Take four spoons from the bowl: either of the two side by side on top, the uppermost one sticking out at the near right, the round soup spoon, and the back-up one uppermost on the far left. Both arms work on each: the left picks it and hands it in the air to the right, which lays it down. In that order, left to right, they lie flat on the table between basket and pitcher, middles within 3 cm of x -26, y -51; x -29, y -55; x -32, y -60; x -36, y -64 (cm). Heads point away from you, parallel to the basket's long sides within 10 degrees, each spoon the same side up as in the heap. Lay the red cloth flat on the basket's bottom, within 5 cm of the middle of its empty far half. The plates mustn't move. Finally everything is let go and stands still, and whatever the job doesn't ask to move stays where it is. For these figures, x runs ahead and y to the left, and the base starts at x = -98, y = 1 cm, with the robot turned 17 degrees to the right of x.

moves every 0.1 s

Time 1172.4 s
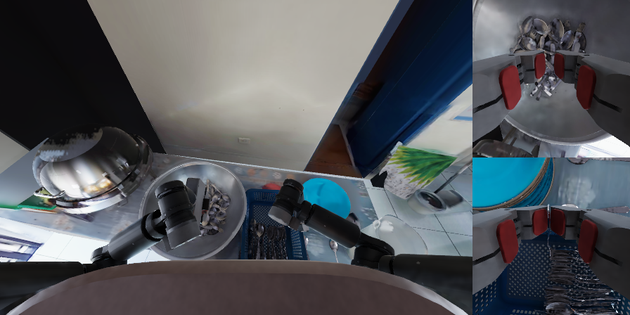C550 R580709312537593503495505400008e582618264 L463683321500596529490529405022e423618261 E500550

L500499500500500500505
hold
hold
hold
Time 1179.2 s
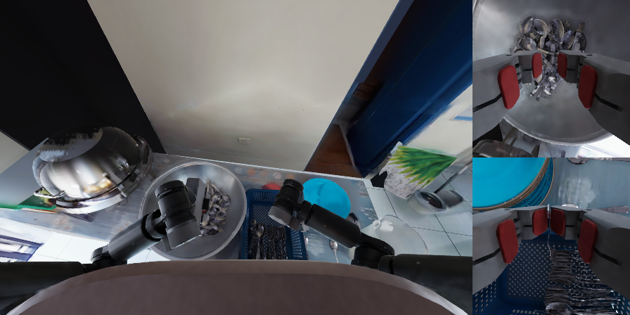C550 R580709312537593503495505400008e582618264 L463683321500596529489529405029e423618261 E500550

hold
hold
L500500500500500500507
hold
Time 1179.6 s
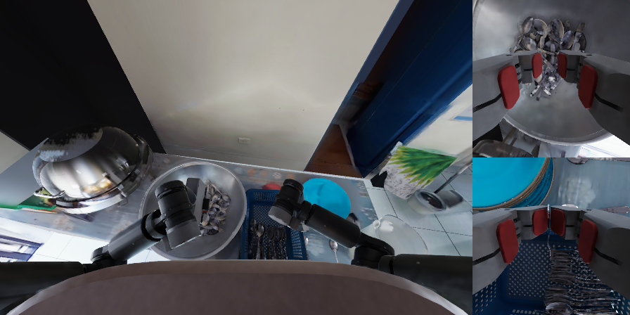C550 R580709312537593503495505400008e582618264 L463683321500596529489529405027e423618261 E500550

hold
L500500500500500500505
L500500500500500500505
hold
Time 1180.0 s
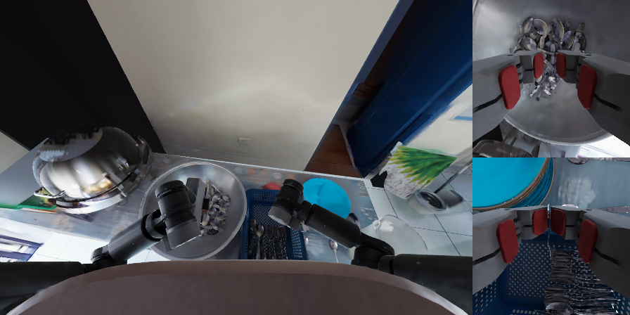C550 R580709312537593503495505400008e582618264 L463683321500596529489529405024e423618261 E500550

hold
L500499500500500500507
hold
hold
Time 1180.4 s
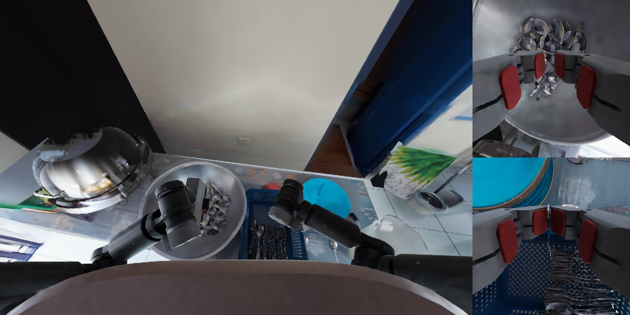C550 R580709312537593503495505400008e582618264 L463683321500596529489529405024e423618261 E500550

L500500500500500500505
L500500500500500500506
hold
hold
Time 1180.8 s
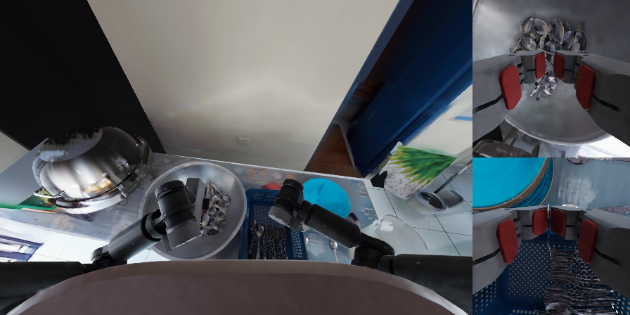C550 R580709312537593503495505400008e582618264 L463683321500596529489529405027e423618261 E500550

L500500500500500500507
hold
hold
hold
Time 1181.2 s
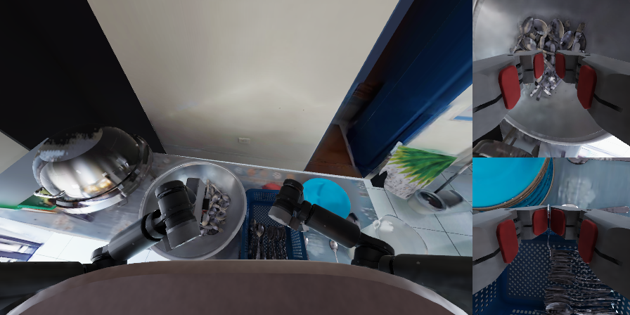C550 R580709312537593503495505400008e582618264 L463683321500596529489529405028e423618261 E500550

L500500500500500500506
hold
hold
L500499500500500500506
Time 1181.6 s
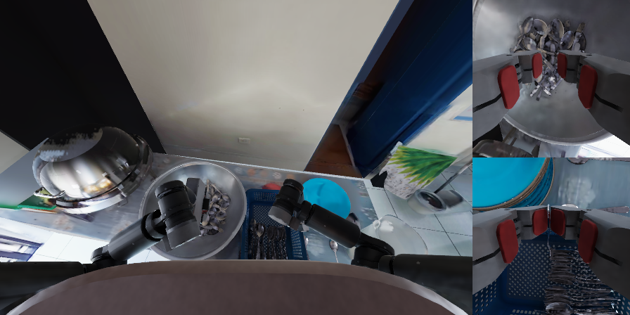C550 R580709312537593503495505400008e582618264 L463683321500596529489529405030e423618261 E500550

hold
hold
R500497500
R501494500 L500500500500500500508
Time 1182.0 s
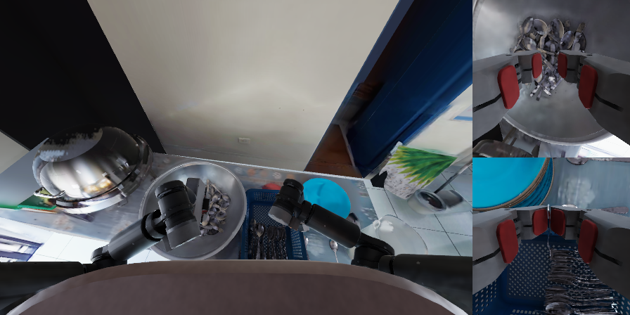C550 R580708312537593503495505400008e582618264 L463683321500596529489529405030e423618261 E500550

R501493501
R501492501
R501492501 L500500500500500500506
R500493501
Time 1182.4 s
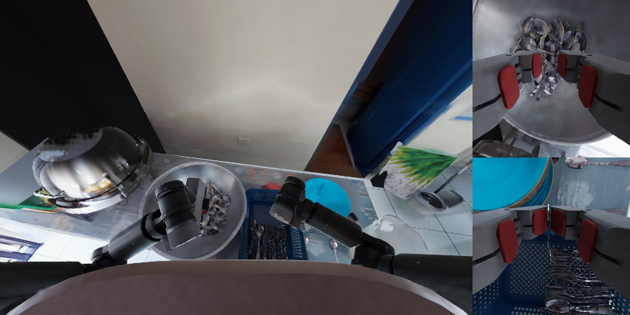C550 R581705312537593503495505400008e583618264 L463683321500596529489529405029e423618261 E500550

R501492501
R501492501
R500492501 L500500500500500500508
R501493501
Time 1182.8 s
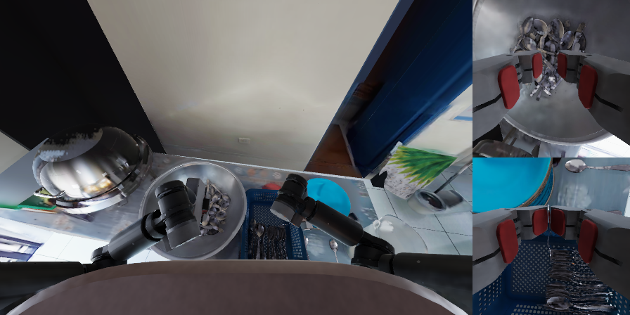C550 R581702312537593503495505400008e583617265 L463683321500596529489529405026e423618261 E500550

R500496501
L500499500500500500506
hold
hold
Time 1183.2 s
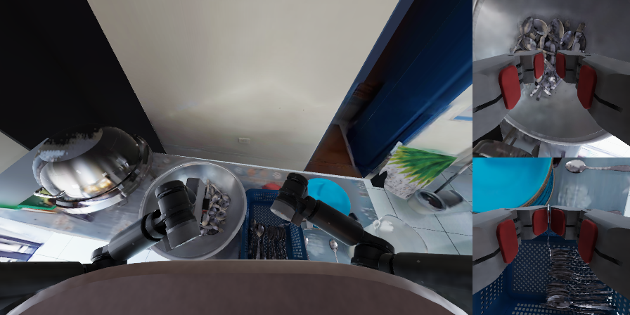C550 R581702312537593503495505400008e583617265 L463683321501596529489529405024e423618261 E500550

hold
L500500500500500500507
hold
hold
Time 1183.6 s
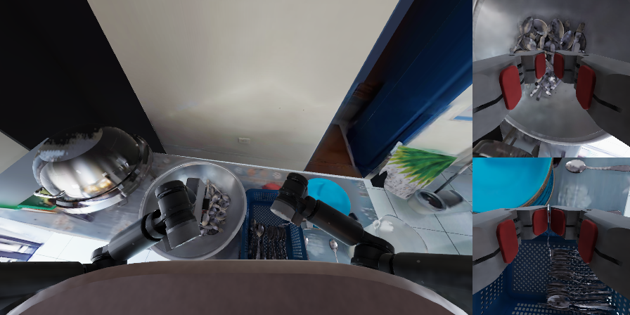C550 R581702312537593503495505400008e583617265 L463683321501596529489529405026e423618261 E500550

L500500500500500500507
hold
hold
hold
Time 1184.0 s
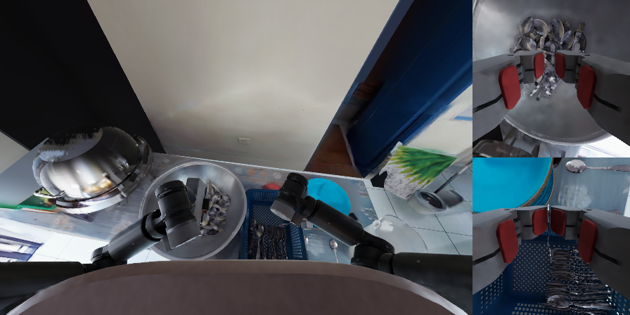C550 R581702312537593503495505400008e582617265 L463683321501596529489529405028e423618261 E500550

L500500500500500500507
hold
hold
L500500500500500500508
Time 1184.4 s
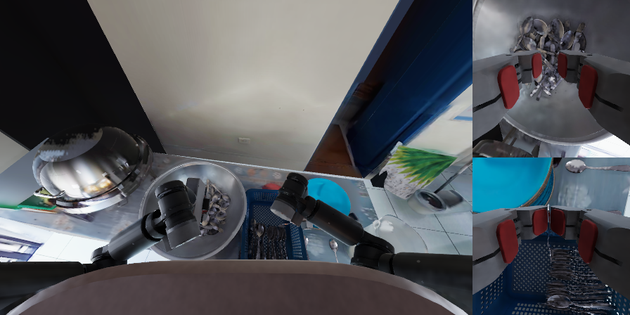C550 R581702312537593503495505400008e582617265 L463683321501596529489529405031e423618261 E500550

hold
hold
L500499500500500500505
hold
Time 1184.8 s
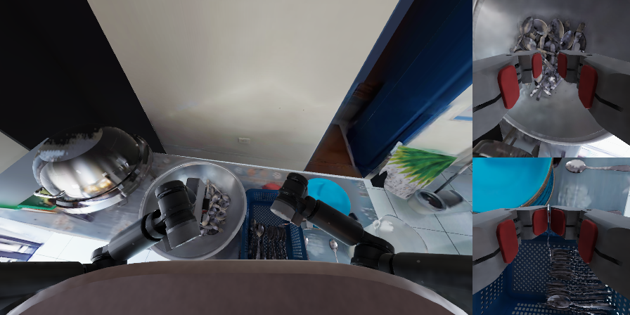C550 R581702312537593503495505400008e582617265 L463683321501596529489529405031e423618261 E500550

hold
hold
L500500500500500500507
hold
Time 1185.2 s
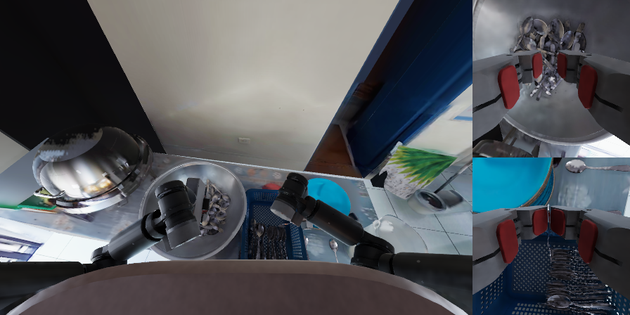C550 R581702312537593503495505400008e582617265 L463683321501596529489529405030e423618261 E500550

hold
L500500500500500500505
L500500500500500500505
hold
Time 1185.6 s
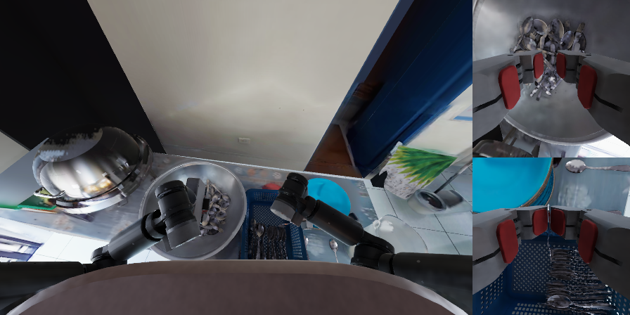C550 R581702312537593503495505400008e582617265 L463683321501596529489529405024e423618261 E500550

hold
L500500500500500500507
hold
hold
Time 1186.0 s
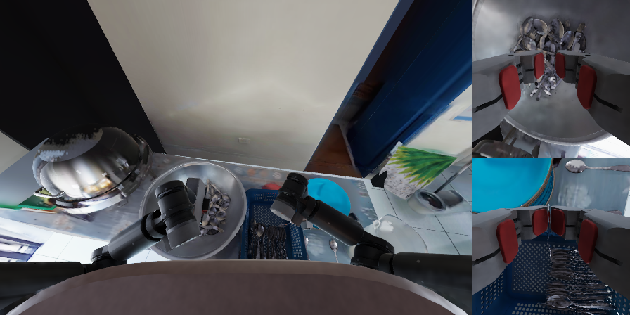C550 R581702312537593503495505400008e582617265 L463683321501596529489529405024e423618261 E500550

hold
L500500500500500500507
hold
hold
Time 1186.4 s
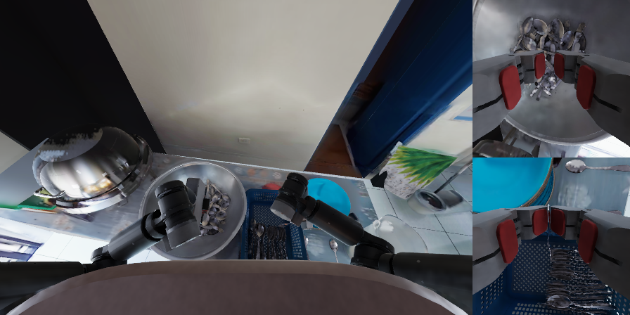C550 R581702312537593503495505400008e582617265 L463683321501596529489529405026e423618261 E500550

L500499500500500500506
hold
hold
hold
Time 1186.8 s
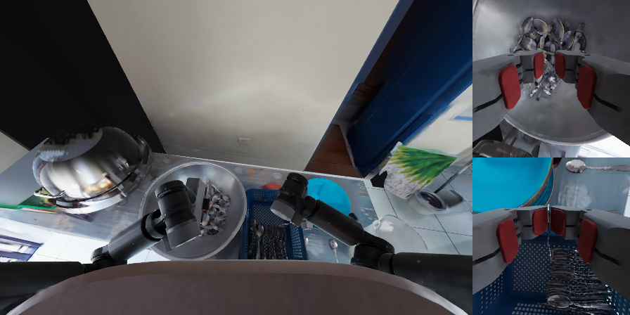C550 R581702312537593503495505400008e582617265 L463683321501596529489529405028e423618261 E500550

L500500500500500500505
hold
hold
L500500500500500500508
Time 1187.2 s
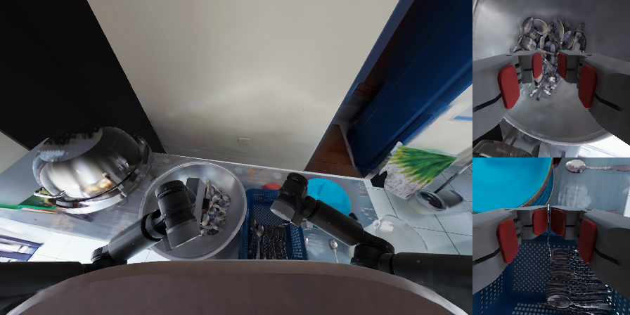C550 R581702312537593503495505400008e582617265 L463683321501596529489529405031e423618261 E500550

hold
hold
hold
L500500500500500500506
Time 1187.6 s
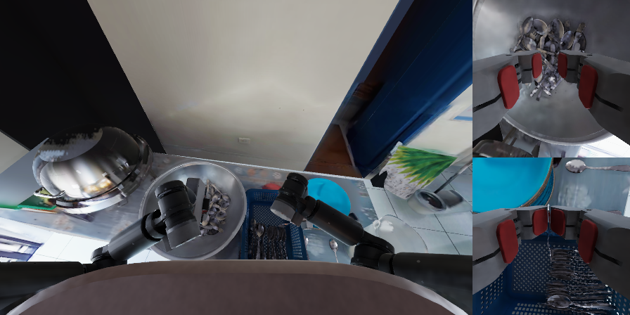C550 R581702312537593503495505400008e582617265 L463683321501596529489529405031e423618261 E500550

hold
hold
L500499500500500500505
L500500500500500500505
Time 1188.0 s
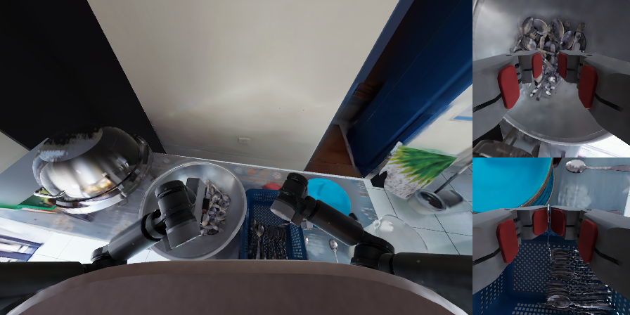C550 R581702312537593503495505400008e582617265 L463683321501596529489529405028e423618261 E500550

hold
hold
L500499500500500500508
hold
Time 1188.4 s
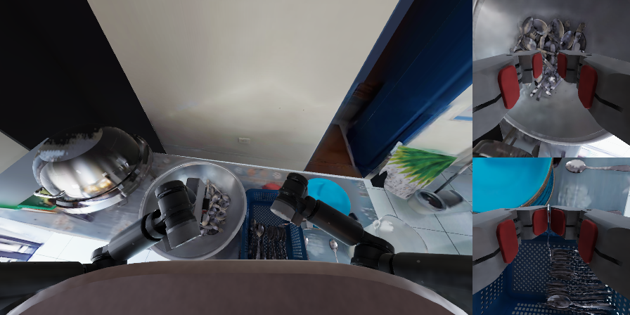C550 R581702312537593503495505400008e582617265 L463683321501596529489529405030e423618261 E500550

hold
L500500500500500500506
hold
hold
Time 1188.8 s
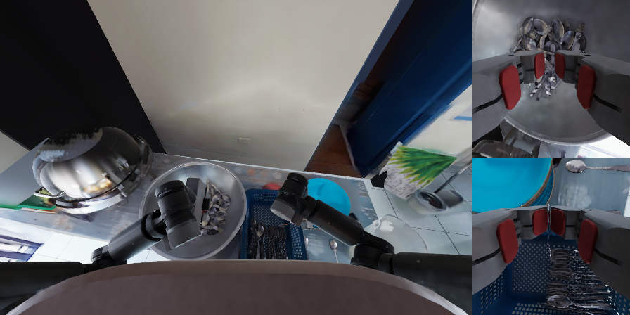C550 R581702312537593503495505400008e582617265 L463683321501596529489529405024e423618261 E500550

L500500500500500500505
L500500500500500500506
hold
hold
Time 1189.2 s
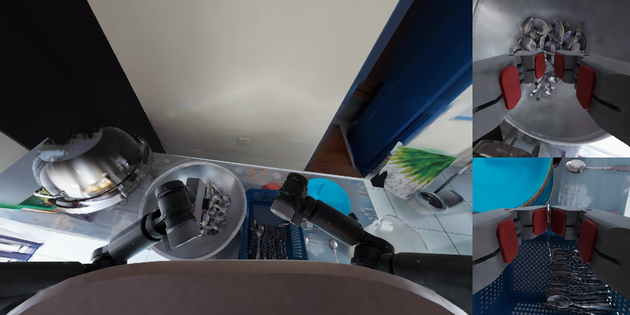C550 R581702312537593503495505400008e582617265 L463683321501596529489529405027e423618261 E500550

L500500500500500500508
hold
hold
L500500500500500500506
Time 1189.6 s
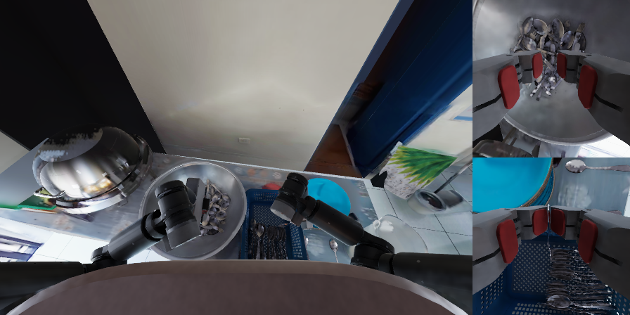C550 R581702312537593503495505400008e582617265 L463683321501596529489529405030e423618261 E500550

hold
hold
hold
L500499500500500500506
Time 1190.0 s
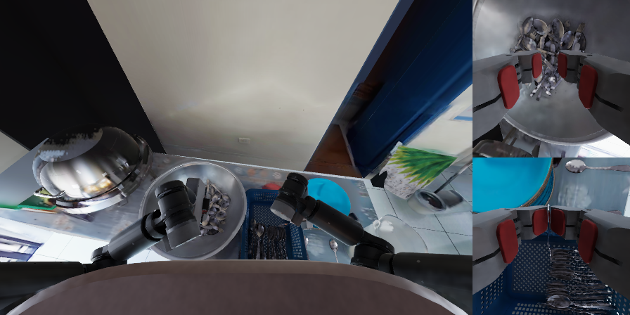C550 R581702312537593503495505400008e582617265 L463683321501596529489529405032e423618261 E500550

hold
hold
L500500500500500500507
hold
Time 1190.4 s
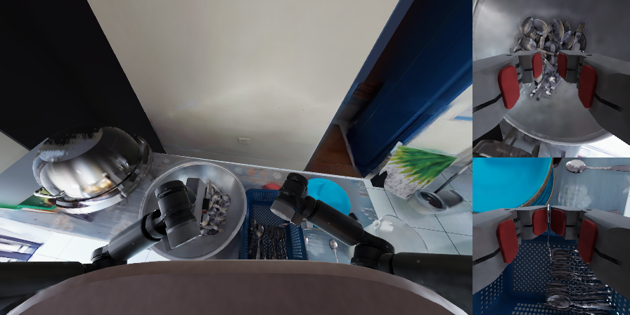C550 R581702312537593503495505400008e582617265 L463683321501596529489529405027e423618261 E500550

hold
L500500500500500500505
L500500500500500500505
hold
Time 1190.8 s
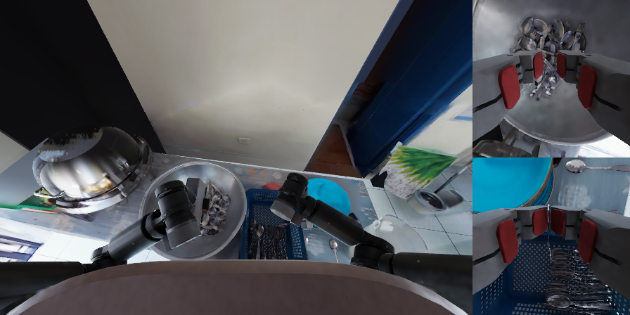C550 R581702312537593503495505400008e582617265 L463683321501596529489529405025e423618261 E500550

hold
L500500500500500500507
hold
hold
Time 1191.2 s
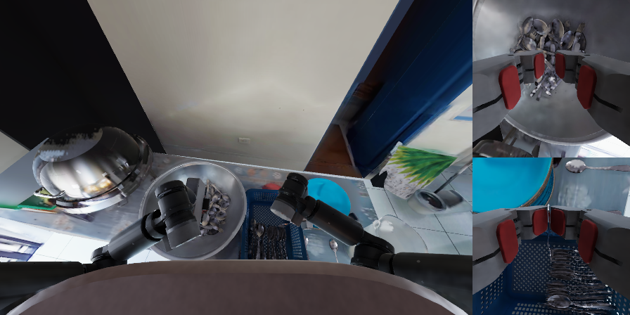C550 R581702312537593503495505400008e582617265 L463683321501596529489529405024e423618261 E500550

hold
L500500500500500500506
hold
hold
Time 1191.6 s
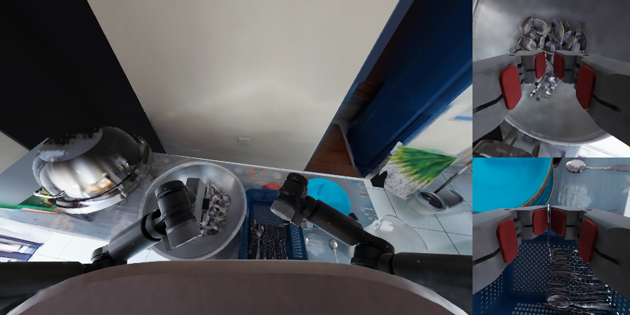C550 R581702312537593503495505400008e582617265 L463683321501596529489529405021e423618261 E500550

L500500500500500500508
hold
hold
L500499500500500500506
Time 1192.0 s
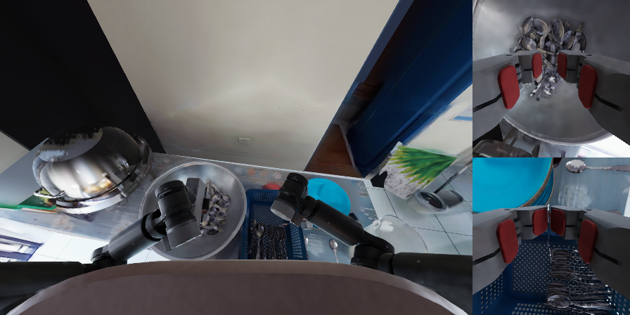C550 R581702312537593503495505400008e582617265 L463683321501596529489529405031e423618261 E500550

hold
hold
hold
L500500500500500500507
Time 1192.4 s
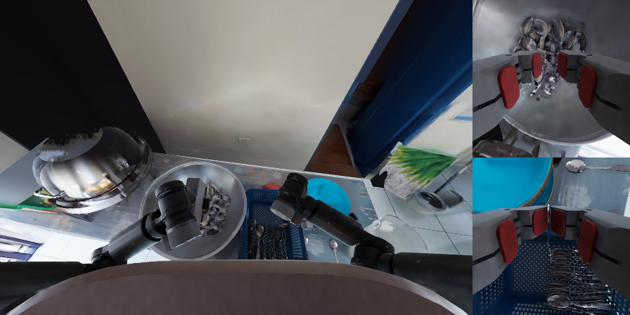C550 R581702312537593503495505400008e582617265 L463683321501596529489529405031e423618261 E500550

hold
hold
L500500500500499500506
hold
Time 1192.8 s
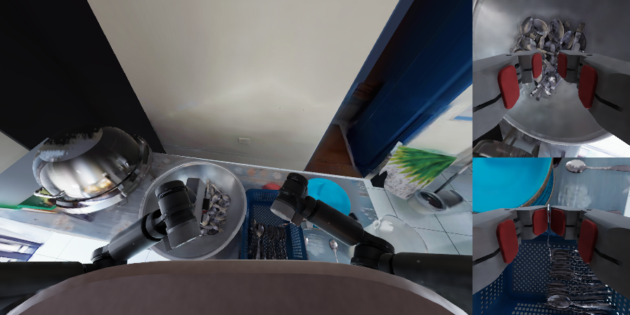C550 R581702312537593503495505400008e582617265 L463683321500596529490529405028e423618261 E500550

hold
L500500500500500500505
L500500500500500500505
hold
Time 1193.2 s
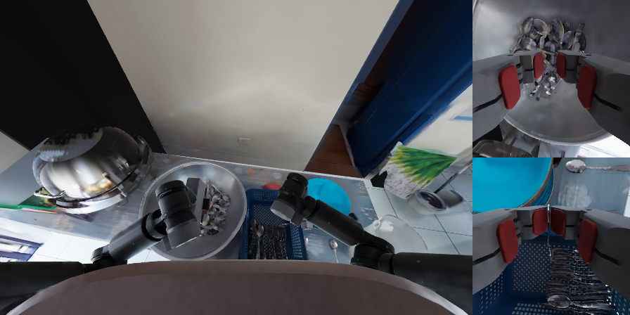C550 R581702312537593503495505400008e582617265 L463683321500596529490529405027e423618261 E500550

hold
L500499500500500500508
hold
hold
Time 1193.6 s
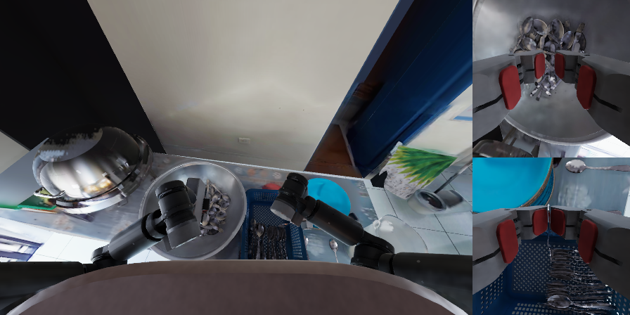C550 R581702312537593503495505400008e582617265 L463683321500596529490529405024e423618261 E500550

L500500500500500500505
L500500500500500500506
hold
hold
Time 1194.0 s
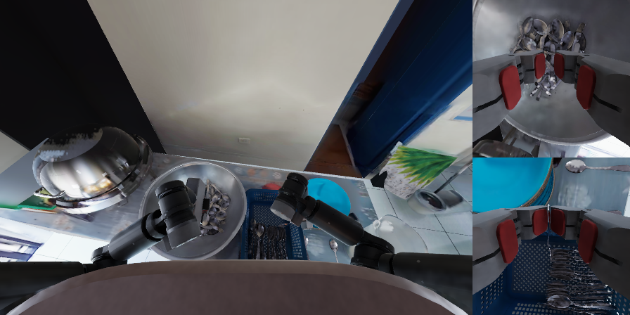C550 R581702312537593503495505400008e582617265 L463683321500596529490529405027e423618261 E500550

L500500500500500500507
hold
hold
L499500500500500500507
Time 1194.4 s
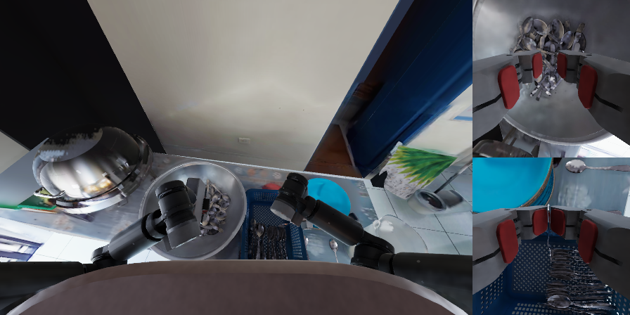C550 R581702312537593503495505400008e582617265 L463683321500596529490529405031e423618261 E500550

hold
hold
L500500500500500500505
L500499500500500500505
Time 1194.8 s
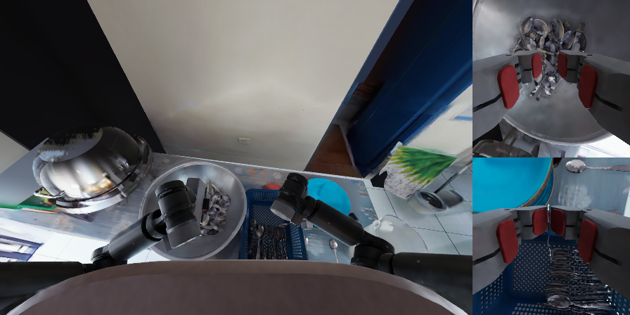C550 R581702312537593503495505400008e582617265 L463683321500596529490529405030e423618261 E500550

hold
hold
L500500500500500500508
hold
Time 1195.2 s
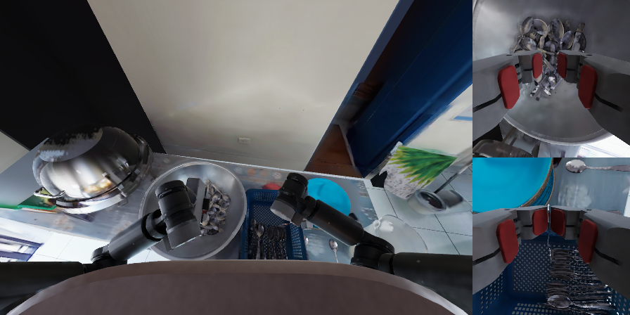C550 R581702312537593503495505400008e582617265 L463683321500596529490529405031e423618261 E500550

hold
L500500500500500500506
hold
hold
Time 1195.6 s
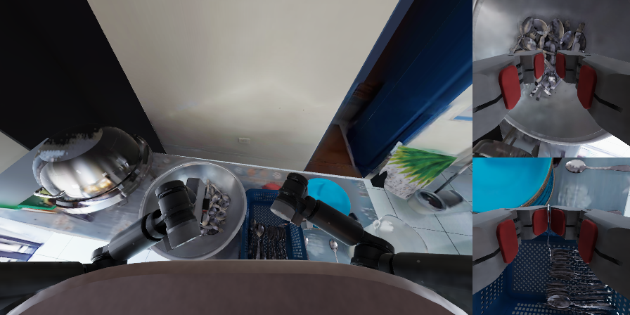C550 R581702312537593503495505400008e582617265 L463683321500596529490529405024e423618261 E500550

hold
L500500500500500500507
hold
hold
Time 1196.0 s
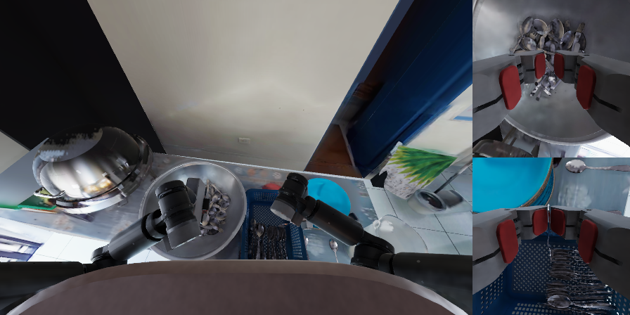C550 R581702312537593503495505400008e583617265 L463683321500596529490529405026e423618261 E500550

R502489499500502505500 L500500500500500500506
R505479499500504511500
R506477499500504513500
R506477499500504513500
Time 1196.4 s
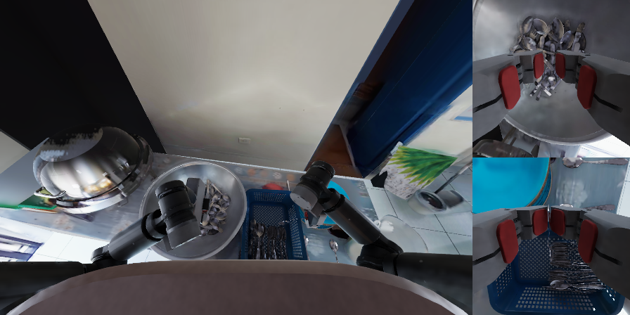C550 R583693311522597501489503401008e588618265 L463683321500596529490529405028e423618261 E500550

R505477499500504513500 L500500500500500500506
R505477499499505513500
R505481498500506512500
R505485496500508511500 L500499500500500500508
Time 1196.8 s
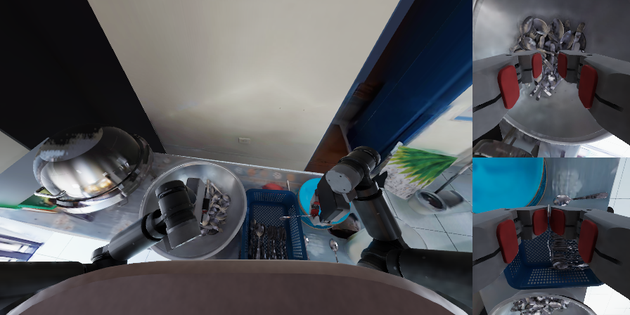C550 R585685310504600499481500402008e593618265 L463683321500596529490529405031e423618261 E500550

R504493491499511509500
R504498489499513508500
R503502487499512507500
R503504486499512506500 L500500500500500500506
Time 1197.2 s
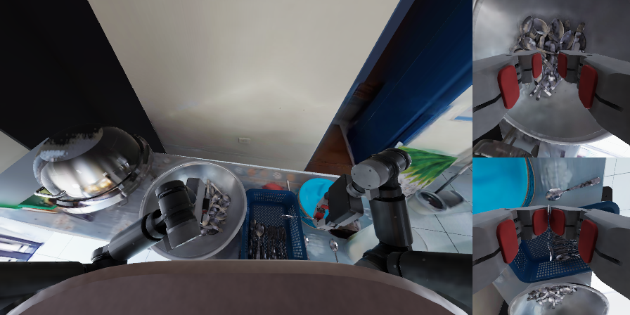C550 R587684305492600498464495407008e594620262 L463683321500596529490529405030e423618261 E500550

R502504490499509503500e492503491
R502503490498509503500e490502493
R501504487498512505500 L500500500500500500506
R501503490499509504500
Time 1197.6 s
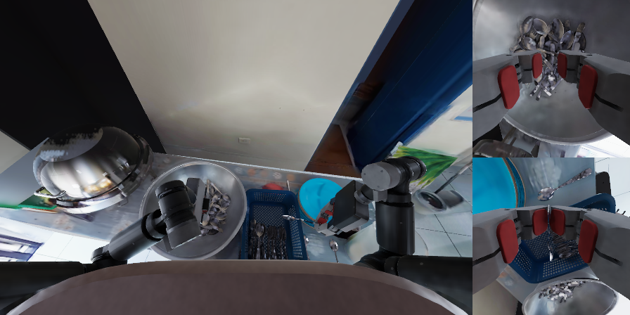C550 R587686301486599497451491413008e592621258 L463683321500596529490529405028e423618261 E500550

R502503490499509504500
R503504488499511505500
R502504490499509504500 L500499500500500500508
R502504490498510504500e490500494
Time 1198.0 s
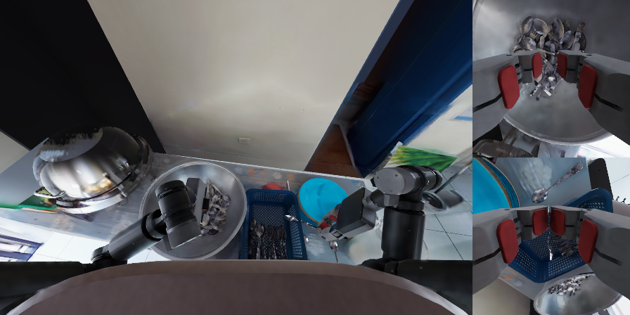C550 R588687296480598498440486421008e591623254 L463683321500596529490529405027e423618261 E500550

R502504488498512505500e489500493
R501503490499509504500 L501500500500500500505
R502503490499509504500 L500500500500500500505
R502504488499511505500
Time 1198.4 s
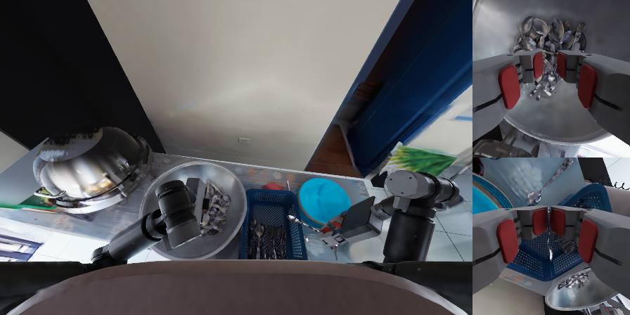C550 R589689292474597500431481430008e589623251 L463683321500596529490529405028e423618261 E500550

R502503490499509503500
R502503490499510503500e492499496 L501500500500500500507
R502504488498512505500e491499495
R501503490498509504500
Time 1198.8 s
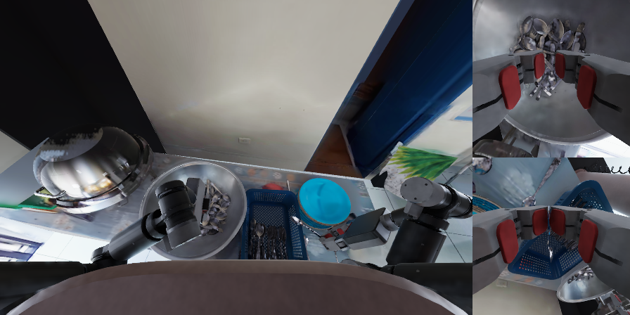C550 R590690287468595502421475444008e586623248 L463683321500596529490529405023e423618261 E500550

R502503490499509504500
R503504488499511505500 L500500500500500500507
R503503490499509504500
R503503490499509503500e493498499
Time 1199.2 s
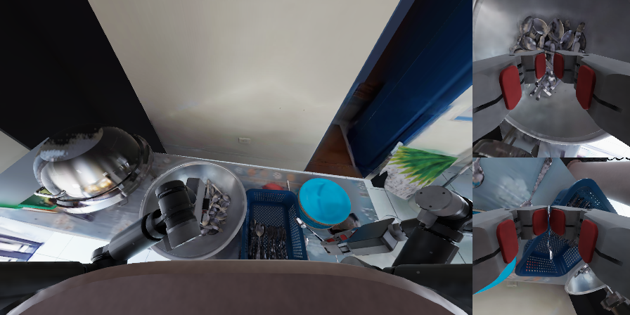C550 R591692283463593506416469455008e586623245 L463683321500596529490529405026e423618261 E500550

R503504488498512504500e492497499 L500500500500500500507
R501503491499510504500
R502504490499509504500
R503505488499511505500 L500500500500500500506
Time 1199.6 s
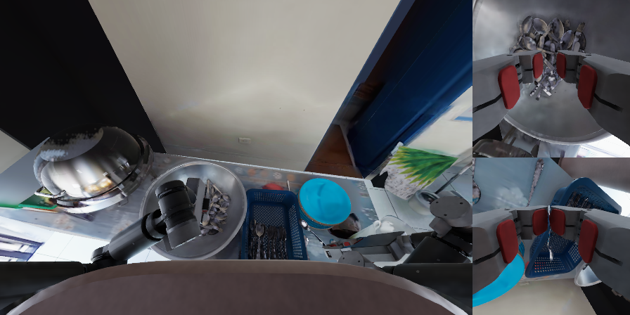C550 R591693278458590511412463469008e584623244 L463683321500596529490529405030e423618262 E500550

R503503490499509504500e497498501 L500500500500500500505
R503506491499508503500e495497502
R502508493500509503500
R502509491501509504500 L500499500500500500507
